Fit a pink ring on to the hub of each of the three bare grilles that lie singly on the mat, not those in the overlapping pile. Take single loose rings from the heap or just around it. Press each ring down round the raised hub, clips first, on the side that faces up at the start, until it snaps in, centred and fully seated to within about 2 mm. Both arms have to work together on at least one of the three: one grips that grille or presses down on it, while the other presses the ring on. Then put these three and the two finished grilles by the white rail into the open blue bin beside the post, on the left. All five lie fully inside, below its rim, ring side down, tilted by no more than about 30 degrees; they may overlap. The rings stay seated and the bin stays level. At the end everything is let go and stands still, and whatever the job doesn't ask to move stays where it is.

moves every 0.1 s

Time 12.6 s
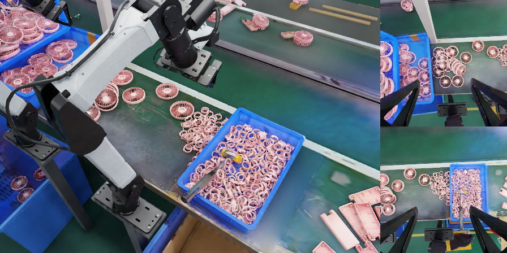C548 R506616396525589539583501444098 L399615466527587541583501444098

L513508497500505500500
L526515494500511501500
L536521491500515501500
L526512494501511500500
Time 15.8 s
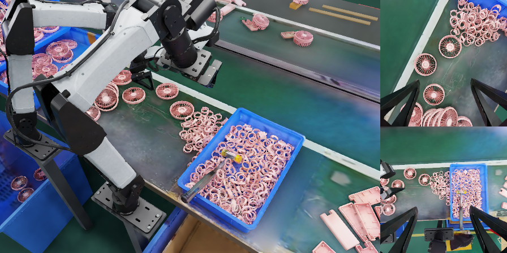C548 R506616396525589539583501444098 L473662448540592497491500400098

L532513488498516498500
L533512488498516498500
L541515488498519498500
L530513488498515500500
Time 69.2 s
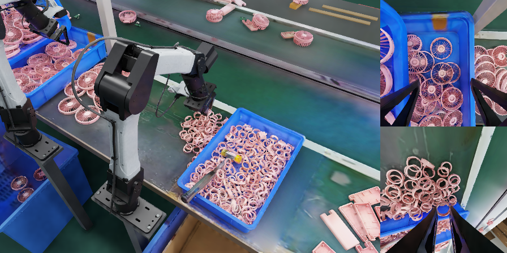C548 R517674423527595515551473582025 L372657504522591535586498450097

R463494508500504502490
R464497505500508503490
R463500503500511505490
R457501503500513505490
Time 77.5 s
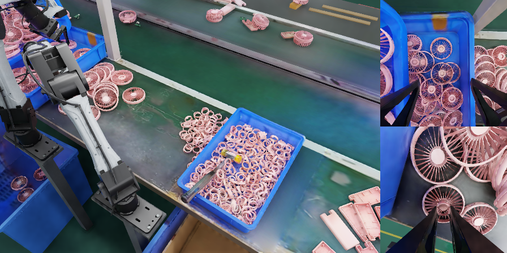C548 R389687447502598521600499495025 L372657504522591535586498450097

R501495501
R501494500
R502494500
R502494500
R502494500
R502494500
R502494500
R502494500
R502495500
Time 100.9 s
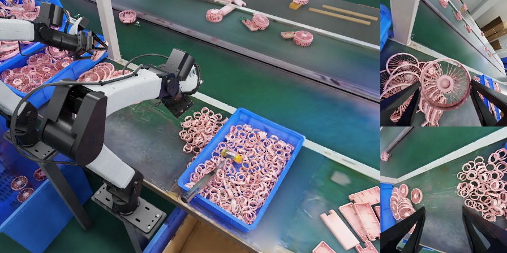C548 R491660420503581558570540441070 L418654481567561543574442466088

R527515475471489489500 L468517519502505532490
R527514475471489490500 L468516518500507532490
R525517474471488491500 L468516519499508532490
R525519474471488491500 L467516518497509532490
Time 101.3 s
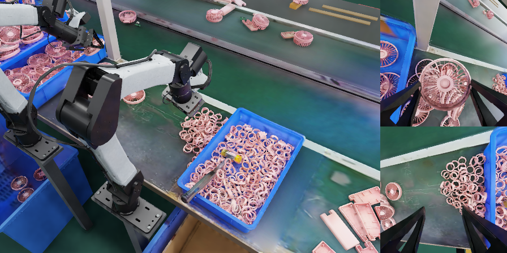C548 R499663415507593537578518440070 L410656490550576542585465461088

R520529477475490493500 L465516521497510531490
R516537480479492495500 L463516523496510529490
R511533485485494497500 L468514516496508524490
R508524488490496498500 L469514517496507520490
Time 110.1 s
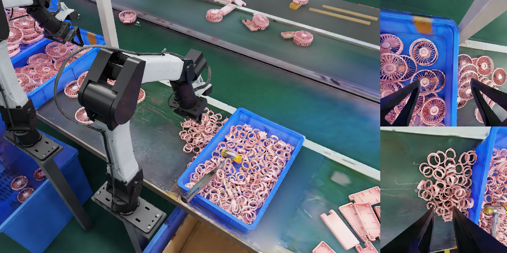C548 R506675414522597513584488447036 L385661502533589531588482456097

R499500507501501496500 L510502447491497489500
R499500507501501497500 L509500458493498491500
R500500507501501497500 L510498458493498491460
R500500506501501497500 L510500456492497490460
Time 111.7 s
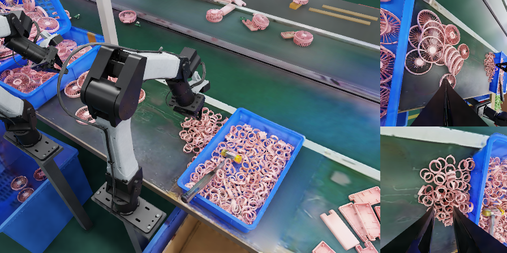C548 R507675417529595511583480448036 L393660456557579522582450470000

R500499508501501496500 L512505443487498488500
R500499508501501497500 L511503452488498490500
R501501513500501492500 L512510455488499490500
R503501520499501487500 L511518455488499489500
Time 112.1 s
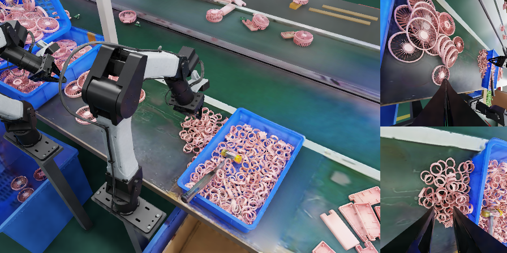C548 R507676419533594510582477449036 L394662445562576520578443475000

R503502523499500486500 L510522454488498489500
R508506522499501485500 L509527464491499491500
R512508518500502486500 L509529476494501493500
R513509516501503487500 L508530484495502495500
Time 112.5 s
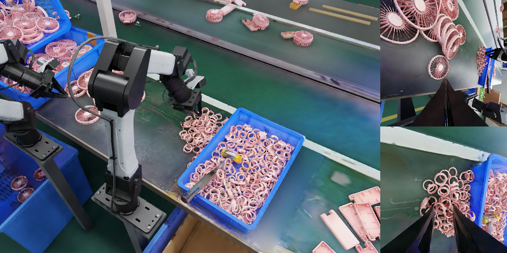C548 R508679425543590507580466451036 L396671436566574516575437482000

R510505512502502490500 L506520491497502496500
R508503510503502493500 L504516494499502497500
R507502508503502495500 L504515495500502497500
R506505505502501496500 L505517493499502497500
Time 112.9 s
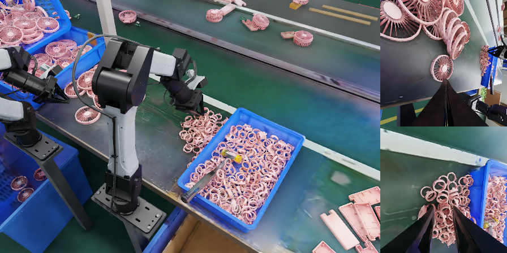C548 R510681427548587508578462450036 L396676436566573517575437481000

R505506504501501497500 L505515492498501497500
R504505503 L504513493498501497500
R503506502 L504511493498501497500
R503506501 L505511492497501497500
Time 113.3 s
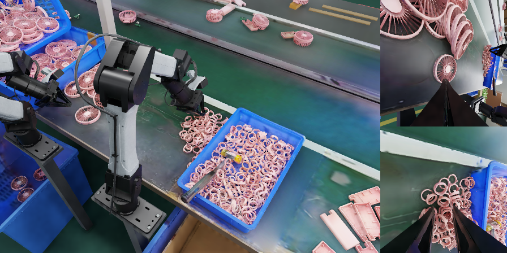C548 R511682428548587509578462450036 L396680436566573517575437481000

R503506500 L505511491497501497500
R503505500 L505510491497501497500
R503505498 L505507491497501497500
R502505497 L505505491497501497500
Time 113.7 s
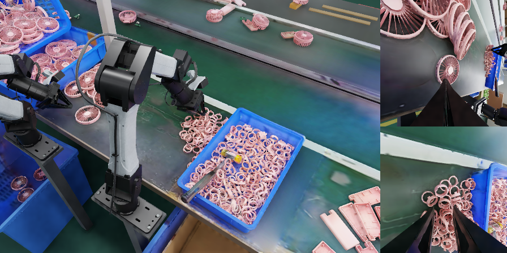C548 R511683429549587510578462450036 L396682436566573518575437480000

R502504497 L505503490496501497500
R502504497 L505503489495501497500
R502504496 L505503488495501496500
R501504496 L505503488495501497500
R501504496 L505502488496501497500
R501504496 L505502488496501497500
R501504496 L505503488495501497500
R501504496 L505503488495501497500
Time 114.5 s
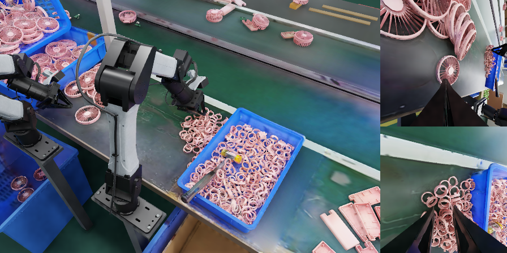C548 R511683429549586510577462449036 L396682437566573518575437480000

R501504496 L505503488495501497500
R500504496 L505503488495501497500
R500503498 L505503488495501497500
R500502499 L505502490496501497500
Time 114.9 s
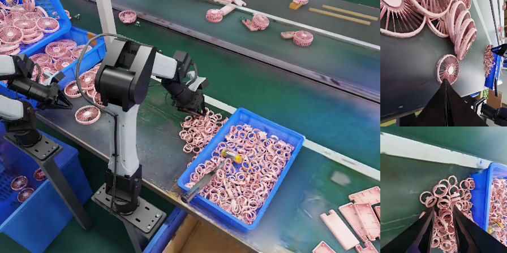C548 R512683429550586509577461449036 L396683436566573517575436481000

R500502499 L504501492497501497500
R500502498 L502500494497501498500
R500502498 L502500495
R500501499 L502500496
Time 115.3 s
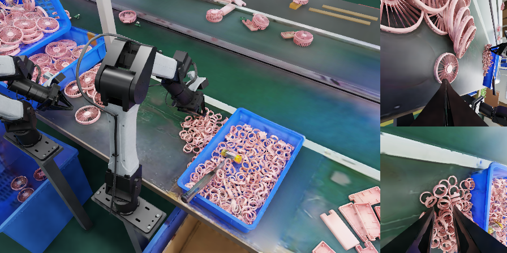C548 R512683429550586509577461449036 L397683435568572516574435482000

R500502498 L501500497
R500502498 L501500497
R500501498 L501500497
R500501498 L501499497
R499501498 L501499497
R500501498 L501500497
R500502498 L501500497
R501504498 L501500497
R503507498498501501500 L501499498
R503507498 L501499497
R503507498 L501500498
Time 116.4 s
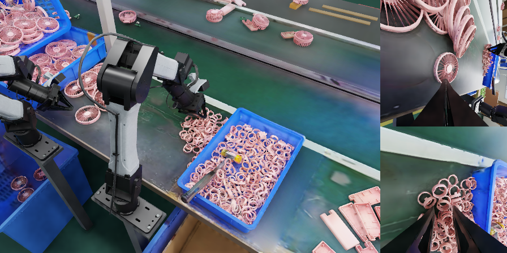C548 R512685428550587507577460450036 L397683435568572515573435482000

R503504501499501500500 L501500498
R503504502 L501500498
R504505502499501501500
R504502503
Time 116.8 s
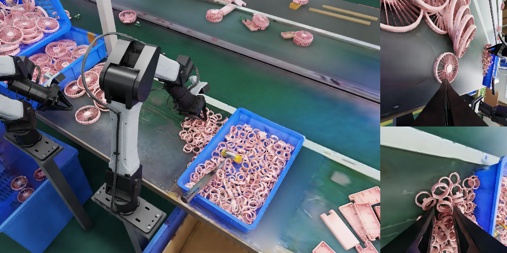C548 R513688427549587505577460450036 L397683435568572515573435482000

R504499504
R502496505
R501495506
R501496505
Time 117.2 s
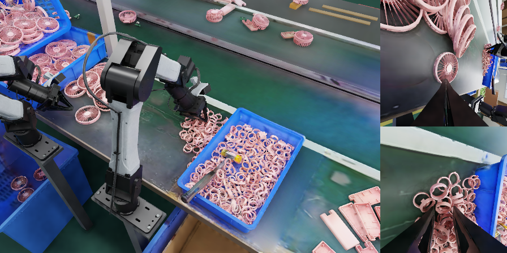C548 R513688427549587504576460450036 L397683434568572515573434482000

R501495505
R501496505
R501496505
R501496505
R501496505
R501496505
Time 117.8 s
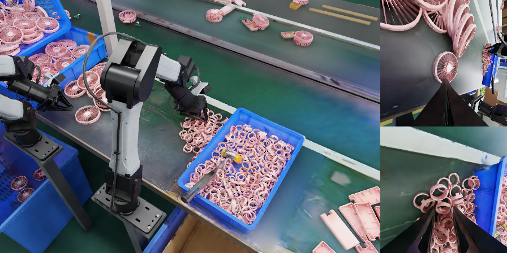C548 R513688428549587505576460449036 L397683434568572515573434482000

R501497504
R499499501
R499500499
R499501499
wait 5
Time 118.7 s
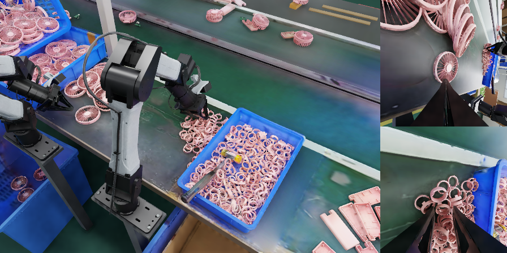C548 R514687428549587506576460449036 L397683434568572515573434482000

R499500499500500500481
R499500500500500500481
R499500500500500500489
R499500500500500500492
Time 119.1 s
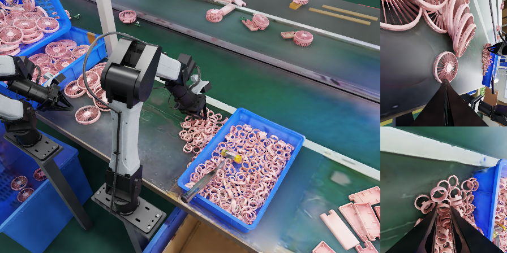C548 R514687428549587505576460449026 L397683434568572515573434482000

R499500500500500500492
R499500500500500500492
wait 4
R500493501502500499490
R501486503504500498490
R501480504506500498490
R502473505508500497490
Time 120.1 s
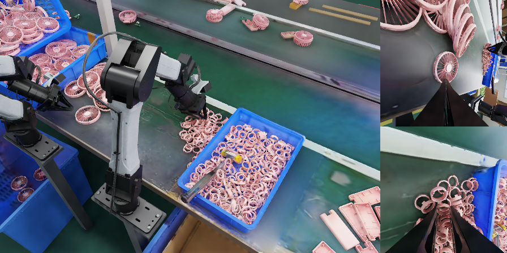C548 R514687428549587506576460449026 L397683434568572515573434482000

R503466507510500496490
R502463507510500496490
R502472505508500497490
R501481503506500498490
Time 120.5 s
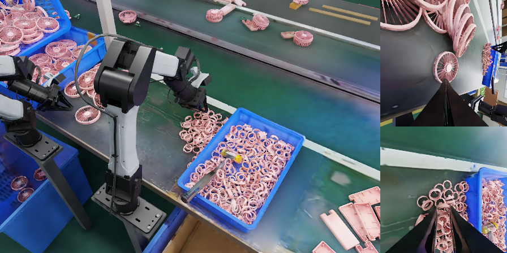C548 R514679430552585512575462446026 L397683434568572515573434482000

R501487503504500498490
R501489503504500498490
R501489503504500498490
R501489503504500499490
R501489502504500499490
R501489503504500498490
R501489503504500498490
R501489503504500499490
R501489503504500498490
R501489503504500498490
R501489503504500498490
R501489502504500498490
R501489502504500499490
R501489502504500499490
R501489503504500498490
R501489503504500498490
R501489503504500499490
R501489502504500499490
R501489503504500498490
R500489503504500498490
R501489503504500498490
R501489502504500499490
R501489502504500499490
R486486503504501500490 L500501500
R471484504504503501490 L501503499
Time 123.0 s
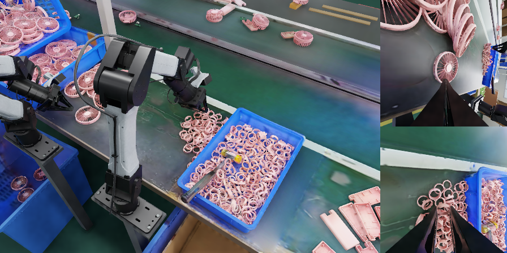C548 R514679430551585511575462446026 L397683434568572514573434482000

R459482504504504501490 L501504499
R465481504504504500490 L501504500
R467482502504509502490 L501503501
R468484499504514505490 L501503501
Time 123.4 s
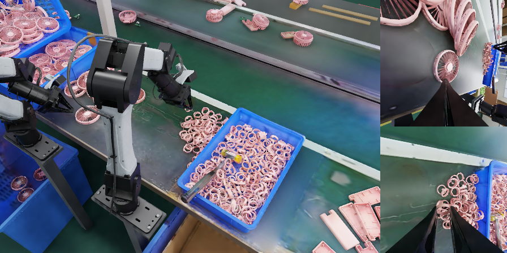C548 R500677432548587511576465445026 L397684433568572514573434482000

R462485499504517507490 L501504501
R468491498503513506490 L501503501
R465497495501514508490 L501503501
R463501493500515509490 L501504501
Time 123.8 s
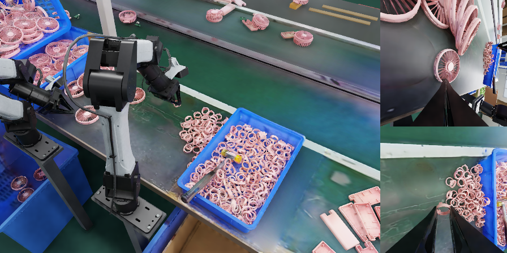C548 R490673433544589508570471435026 L398685432568572514573434482000

R456500495500517511490 L502505501
R464500496500513509490 L501503501
R464500495500514509490 L501503503
R462501494499515510490 L500503503
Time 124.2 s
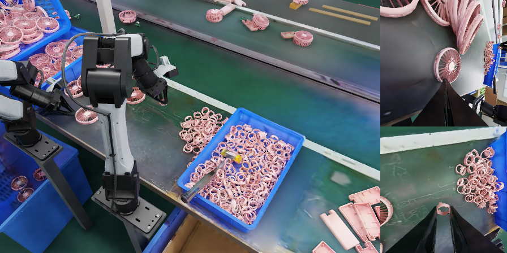C548 R478673434537593505565478427026 L398687432568572513573434482000

R455501495499516511490 L500504502
R464501496499512509490 L500503503
R464501494499514510490 L500503503
R462500494499515510490 L500503503
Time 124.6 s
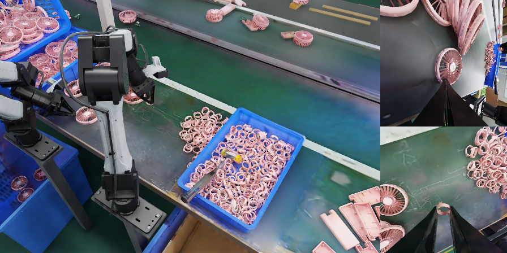C548 R467673434529596502558485420026 L398687432568572514573434482000

R455500496499516511490 L500504503
R463500495498512509490 L500503503
R463500494498513509490 L500503503
R462500493498515510490 L499503503
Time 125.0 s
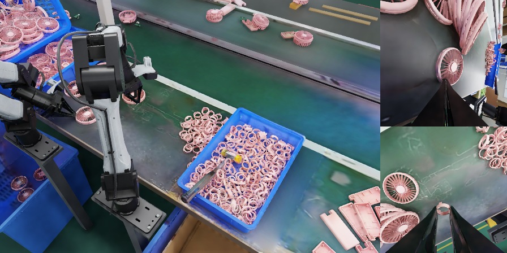C548 R455672435520598500550490414026 L398688432568572514573434482000

R455500495498516511490 L499504503
R464500495498512509490 L499503503
R463500494497513509490 L500503503
R463500494497515510490 L500503503
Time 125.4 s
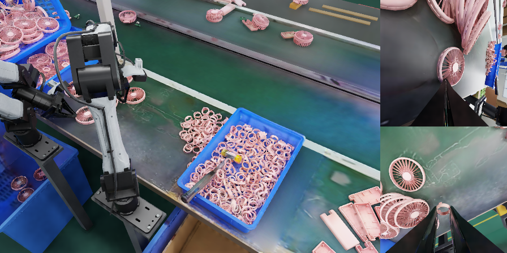C548 R443672436510599499540495409026 L398689432569572513573434483000

R455500495497516511490 L499504502
R464500494497512509490 L499504502
R463500494497512509490 L499505502
R462500495497514509490 L498506502
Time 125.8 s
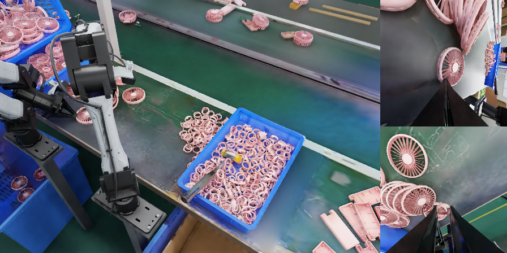C548 R431672436501600499530498405026 L399689432570571514572433482000

R455499497498516511490 L498507502
R464500496498512508490 L497507501
R468506496498511507490 L497507501501499503500
R473511498498510506490 L496507501501499504500
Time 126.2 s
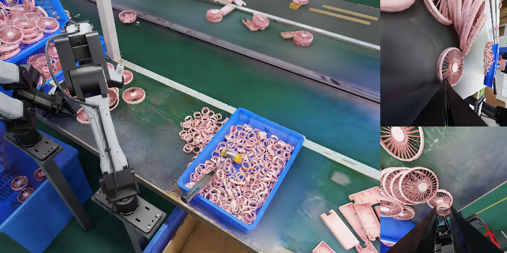C548 R421672435493600498521500402026 L399689432571570514571432482000

R473514500499509506490 L496507501501499504500
R474513499499507506490 L496508500500499504500
R481514498499505504490 L496508500500499504500
R487515497498504503490 L496508500500499504500
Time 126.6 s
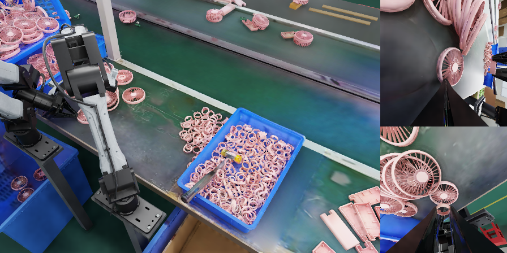C548 R414674437488599500515502401026 L399689432571569514571432481000

R492517495498503501490 L495507500500499504500
R494518493497502500490 L495507500500499504500
R494517493 L495507500500499504500
R494516494 L496507500500499504500
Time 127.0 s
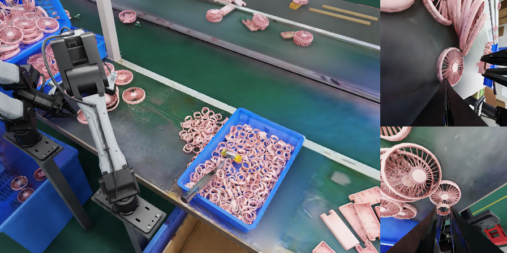C548 R412678437487599500513502401026 L399689432571569514570431481000

R495516493 L496507500500500504500
R497513493 L496507500500499504500
R498510493 L495507500500499504500
R498508493 L495507500500499504500
